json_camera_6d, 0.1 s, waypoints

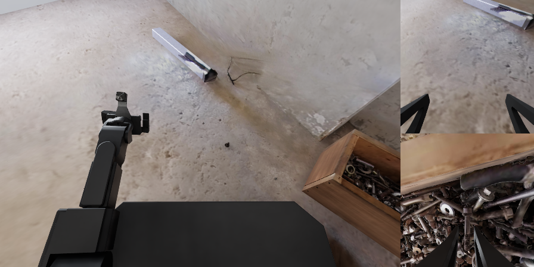R 738 224 561, 19 37 91, 58 71 -41, 20. L -251 -65 646, -10 -43 90, 99 5 13, 99. Base. Camera 765, 0 -50 -87
{"right": {"position": [0.738, 0.224, 0.561], "rotation": [0.794, -0.602, 0.081, 0.578, 0.708, -0.406], "gripper": 0.020}, "left": {"position": [-0.251, -0.065, 0.646], "rotation": [0.103, -0.902, -0.419, 0.990, 0.052, 0.132], "gripper": 0.099}, "base": [0.000, 0.000, 0.000]}

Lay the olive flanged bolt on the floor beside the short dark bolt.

{"right": {"position": [0.738, 0.231, 0.570], "rotation": [0.791, -0.605, 0.093, 0.584, 0.700, -0.411], "gripper": 0.021}, "left": {"position": [-0.251, -0.065, 0.646], "rotation": [0.103, -0.902, -0.419, 0.990, 0.052, 0.132], "gripper": 0.099}, "base": [0.000, 0.000, 0.000]}
